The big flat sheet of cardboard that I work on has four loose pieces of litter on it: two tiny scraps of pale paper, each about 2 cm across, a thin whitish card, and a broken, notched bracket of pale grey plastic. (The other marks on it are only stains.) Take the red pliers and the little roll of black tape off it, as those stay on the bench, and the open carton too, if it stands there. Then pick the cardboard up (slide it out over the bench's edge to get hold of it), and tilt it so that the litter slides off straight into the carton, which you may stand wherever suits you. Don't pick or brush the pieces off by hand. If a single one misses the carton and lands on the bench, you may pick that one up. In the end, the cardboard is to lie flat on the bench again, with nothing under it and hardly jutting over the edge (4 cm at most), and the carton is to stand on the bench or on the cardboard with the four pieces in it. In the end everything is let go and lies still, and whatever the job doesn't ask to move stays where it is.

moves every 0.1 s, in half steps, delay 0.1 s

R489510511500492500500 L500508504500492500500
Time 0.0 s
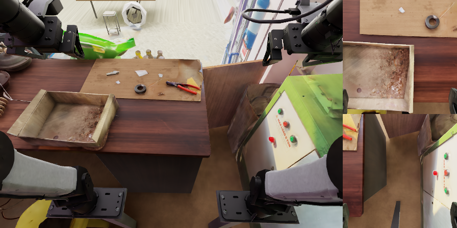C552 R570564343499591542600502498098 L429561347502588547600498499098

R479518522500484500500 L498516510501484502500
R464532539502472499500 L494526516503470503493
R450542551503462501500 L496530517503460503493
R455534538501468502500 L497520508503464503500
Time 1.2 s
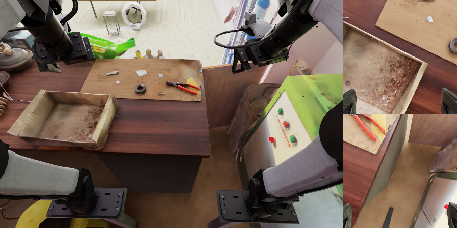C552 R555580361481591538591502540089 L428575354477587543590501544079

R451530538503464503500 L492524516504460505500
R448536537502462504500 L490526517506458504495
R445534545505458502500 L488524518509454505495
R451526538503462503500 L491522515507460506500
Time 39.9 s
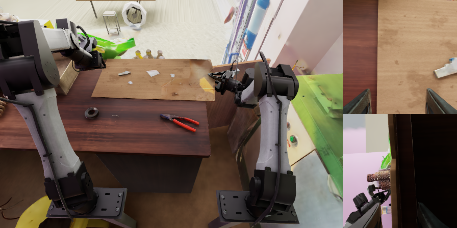C552 R543634415414501552499600497035 L414613409510578562599487499057

L465428376518492507508
L469434376518492507511
L475432378518494507507
L475430378518494507510
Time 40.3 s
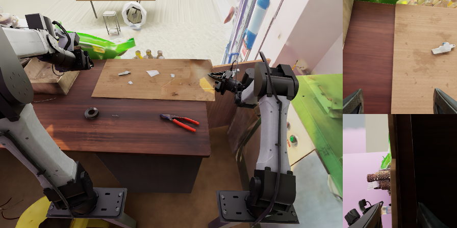C552 R543634415414501552499600497035 L409600390504571570600491504071

L474432381519494509507
L475436380518494507510
L479440379518496507507
L482444380516496508511
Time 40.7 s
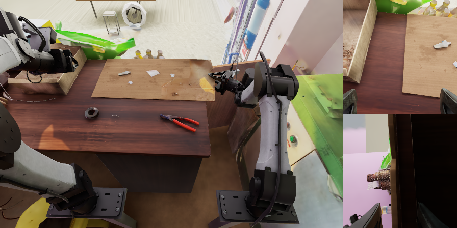C552 R543634415414501552499600497035 L404585371495562578599495510084

L484444381516498508508
L486448384516498506510
L488448388518500506507
L498474429512504503500
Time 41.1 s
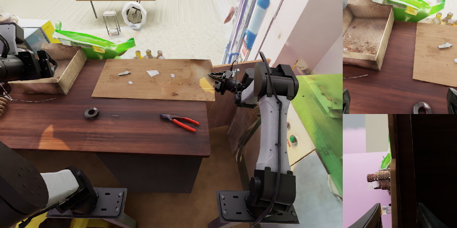C552 R543634415414501552499600497035 L399572351487553584599498516097

L506498469505508502500
L510520493499510498500
L507526495497506497500
L505526496497504497500
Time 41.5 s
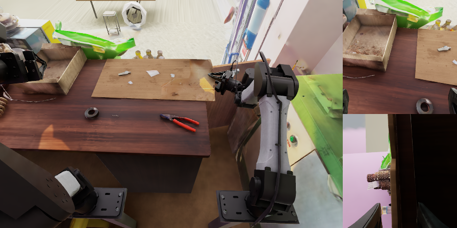C552 R543634415414501552499600497035 L399568348488549586599500514097

L502528495
L500522496
L498512496
L499504498
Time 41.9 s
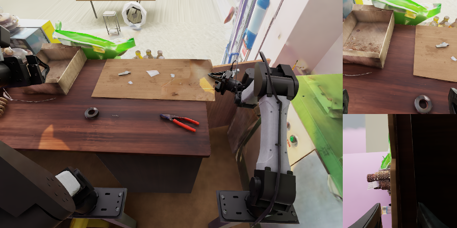C552 R543634415414501552499600497035 L400571347490551585599499513097

hold
hold
hold
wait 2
R500500500500500500465
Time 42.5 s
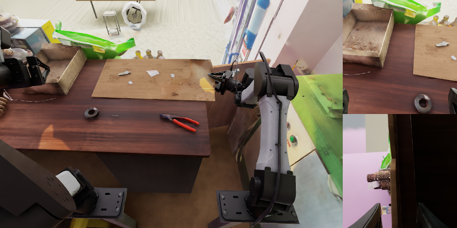C552 R543634415414501552499600497035 L400572347490551585599499512097

R500500500500500500465
R500500500502500499488
hold
hold
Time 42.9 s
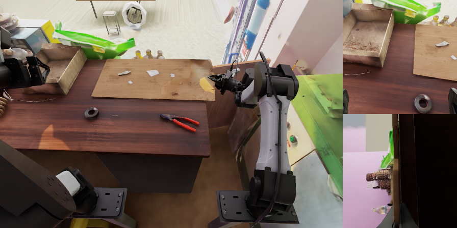C552 R543634415414500552500600499003 L400572347490551585599499512097

hold
R500480496
R499458492
R498424486498502501498
R497394484
R498366486506504500498
R500344489513504499498
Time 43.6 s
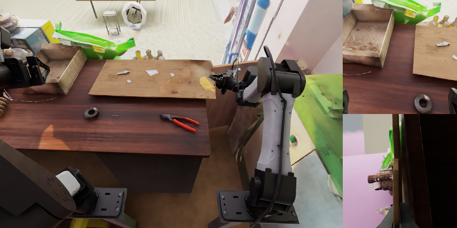C552 R542627411415503552498600492003 L400572347490551585599499512097

R498336490514504498498
R499340487514506498497
R496346486513506499497
R496348484513506499497
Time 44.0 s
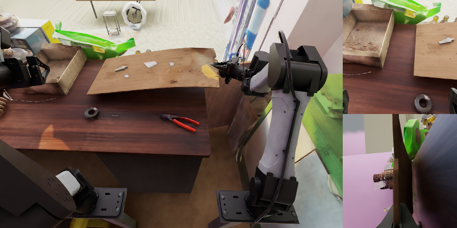C552 R542607408415502553498600493004 L400572347490551585599499512097

R485352480512508497497
R474356474512508497497
R450368469515510494497
R436380466516512491497
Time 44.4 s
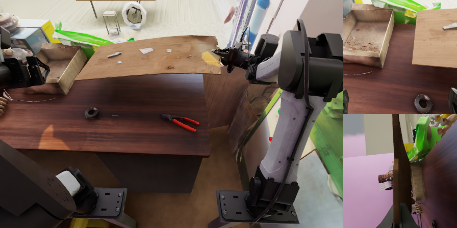C552 R537590404416503555498600492004 L400571347490551585599499512097

R428404468515514489497
R432418472517516489497
R450434480516516491497
R451438482516518491497
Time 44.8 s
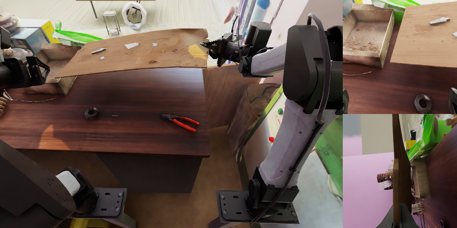C552 R523581398418507556503600492004 L400571347490551585599499512097

R448438481513518490497
R451438482514516492497
R449430478518516492497
R448432479516516491497
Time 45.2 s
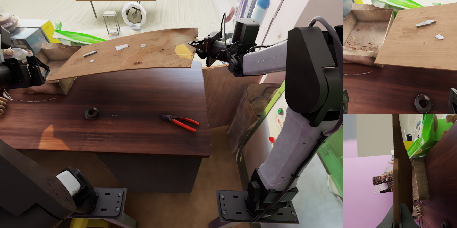C552 R512578394421511560507599491004 L400571347490551585599499512097

R455436480514516492497
R457434481517514493497
R465432484517516495497
R470434485516514496497
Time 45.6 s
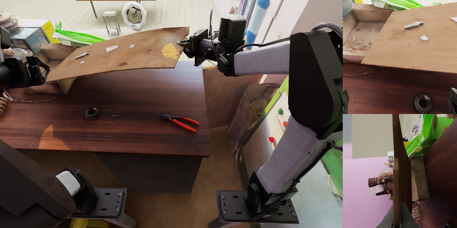C552 R502576390423515562512599490004 L400571347490551585599499512097

R475436487514514498497
R489438494515512500497
R492436497518510501497
R494436496516510502497
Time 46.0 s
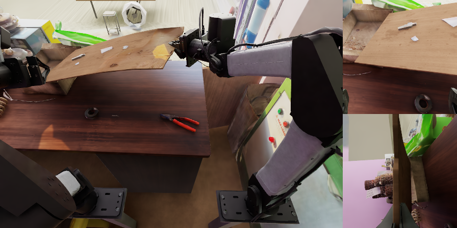C552 R497575389426518565514598489004 L400571347490551585599499512097

R491432493516508502497
R490430491516506502497
R492426492519506503497
R493424494519506503497
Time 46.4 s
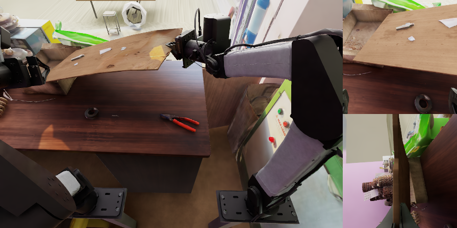C552 R494576387427520566516598488004 L400571347490551585599499512097

R494424496519506503497
R499424498519504503497
R502422499519504505497
R504420500522504506497
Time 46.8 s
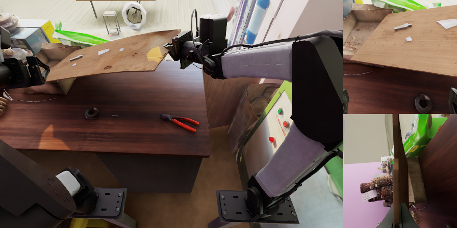C552 R493577386428521566517598487004 L400571347490551585599499513097

R505418502522504506497
R505420502520504507497
R505420502520502507497
R503426503519502505497
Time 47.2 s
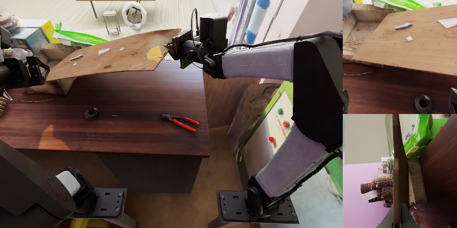C552 R493572386429518568516598491004 L400571347490551585599499513097

R502446504515502505497
R501470502508502503497
R501494502
R498504501
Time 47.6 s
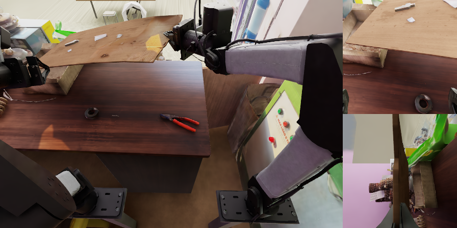C552 R494566387429513569514599496004 L400571347490551585599499513097

R498504501
R498504501
R498504501
R498504501
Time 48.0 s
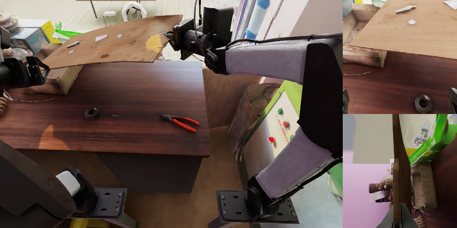C552 R494566387429513569514599496004 L400571347490551585599499513097

R498504501
R498504501
R498504501
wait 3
R488480498497500493497
R476456495496502484497
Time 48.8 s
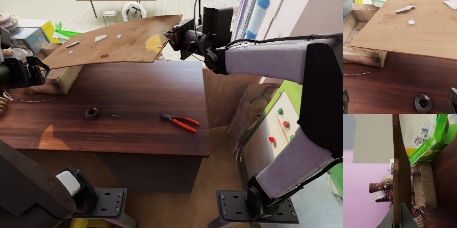C552 R493566387429515569515599494004 L400571347490551585599499513097

R463424490498504479497
R459400489505504476497
R463396494508506477497
R468408502508508477497
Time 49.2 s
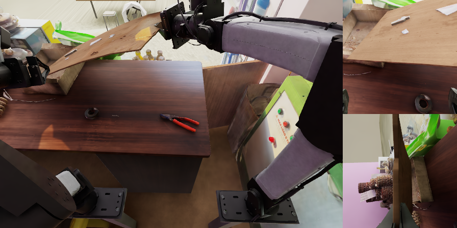C552 R485552384431527567527596489004 L400571347490551585599499513097

R471440512503508477498
R469472520499506477498
R471490523497506477497
R470488521496504480498
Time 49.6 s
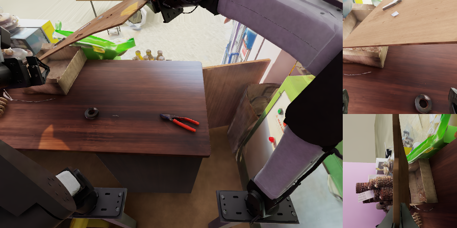C552 R480540383435533569536593489004 L400571347490551585599499513097

R471482519499504481498
R470478517499504483498
R470478517499504481498
R469482520497504482498
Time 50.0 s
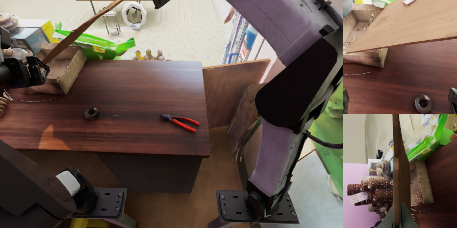C552 R475532384439540569543589487004 L400571347490551585599499513097

R478498520499502487498
R485514521501502493498
R496526517499502492498
R497526512497500493497
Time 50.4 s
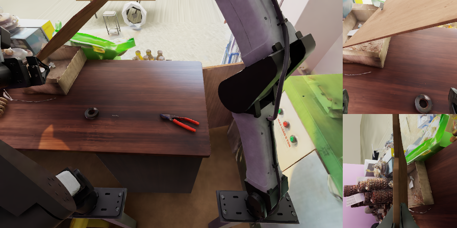C552 R473528385441541570546588487004 L400571347490551585599499513097

R497530512497500493497
R493536514495500493497
R493538514494500492497
R497528508495500493497
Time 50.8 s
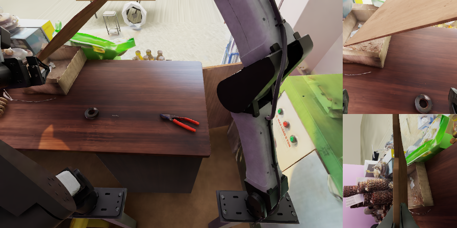C552 R472530386442542570547587487004 L400571347490551585599499513097

R500514504
hold
R504490498
R504488498
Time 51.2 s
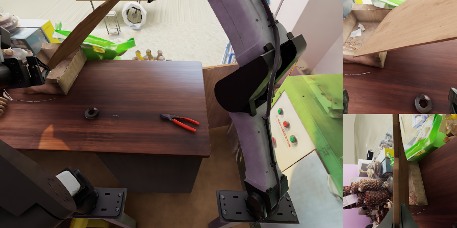C552 R472533386443545569549586485004 L400571347490551585599499513097

R502492499
hold
hold
hold
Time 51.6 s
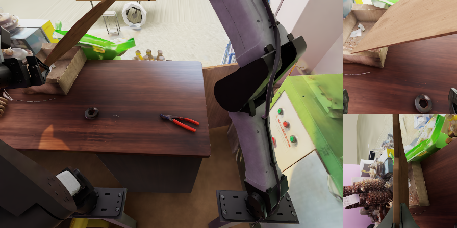C552 R472531386442543569548586486004 L400571347490551585599499513097

R499506503
R499506503
hold
hold
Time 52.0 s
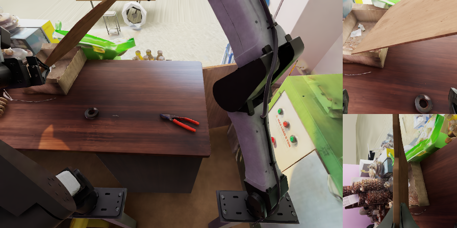C552 R472533386442544569549586486004 L400571347490551585599499513097

hold
hold
hold
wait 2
R524512501500498506497
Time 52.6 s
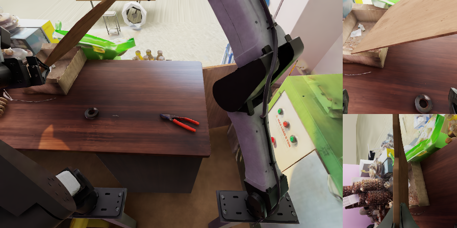C552 R472532386442544569549586486004 L400571347490551585599499513097

R547526504502498510497
R576540490498494512497
R593520483502494514497
R589512480505490517497
